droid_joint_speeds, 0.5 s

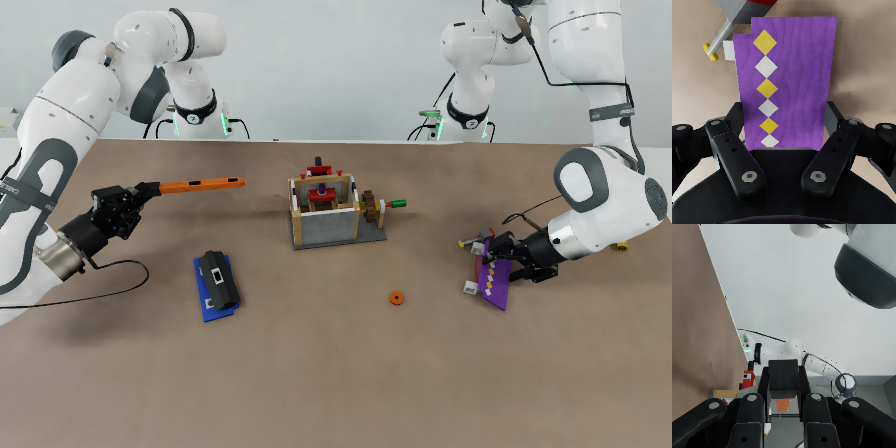R joints 0 62 -32 -56 58 22 116, 483 -396 172, -80 60 0, 0 0 100, 23. L joints -6 22 7 -110 -32 117 -137, 576 359 27, -15 -42 -89, 32 84 -45, 75. Camera 1073 -34 853, -60 3 -80, 2 100 3

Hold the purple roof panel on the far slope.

[0.00, 0.00, 0.00, 0.00, 0.00, 0.00, 0.00, 1.00, 0.00, -0.06, 0.01, 0.02, 0.03, -0.07, -0.04, 0.60]
